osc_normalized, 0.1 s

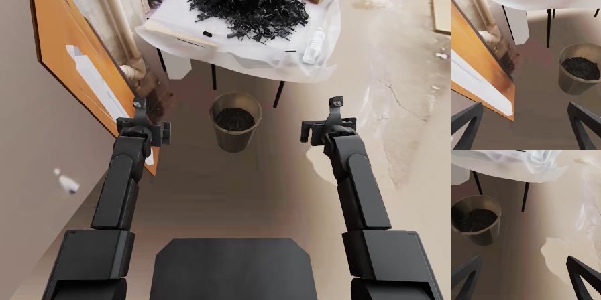R 602 -274 625, 84 -8 -54, -1 -99 13, 99. L 604 267 624, 85 7 -53, -1 -99 -16, 99. Base. Camera 219 26 1138, 49 0 -87, 0 -100 0

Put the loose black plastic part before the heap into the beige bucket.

[0.000, 0.000, 0.000, 0.000, 0.000, 0.000, -0.99, 0.000, 0.000, 0.000, 0.000, 0.000, 0.000, -0.99, 0.019, -0.007, 0.000]
